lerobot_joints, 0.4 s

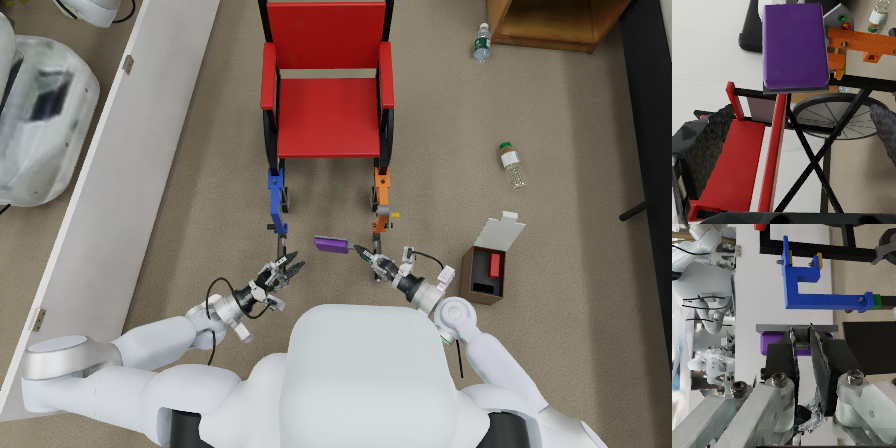R joints -72 47 3 112 109 -17 -7, 387 -14 348, 58 80 -16, -3 -17 -98, 11. L joints 41 -23 52 -97 44 -2 -55, 361 131 325, 65 -75 7, -4 -13 -99, 87. Camera 45 21 1440, 35 2 -94, 6 -100 0
{"right_j1.pos": -72.4, "right_j2.pos": 46.7, "right_j3.pos": 2.9, "right_j4.pos": 112.2, "right_j5.pos": 108.8, "right_j6.pos": -17.3, "right_j7.pos": -6.9, "right_grip.pos": 11, "left_j1.pos": 40.8, "left_j2.pos": -23.3, "left_j3.pos": 51.9, "left_j4.pos": -97.2, "left_j5.pos": 43.9, "left_j6.pos": -2.0, "left_j7.pos": -55.4, "left_grip.pos": 86}

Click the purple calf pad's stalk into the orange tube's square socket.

{"right_j1.pos": -72.4, "right_j2.pos": 46.7, "right_j3.pos": 2.9, "right_j4.pos": 112.2, "right_j5.pos": 108.8, "right_j6.pos": -17.3, "right_j7.pos": -6.9, "right_grip.pos": 0, "left_j1.pos": 45.8, "left_j2.pos": -28.2, "left_j3.pos": 49.1, "left_j4.pos": -100.8, "left_j5.pos": 45.4, "left_j6.pos": 4.6, "left_j7.pos": -53.0, "left_grip.pos": 87}
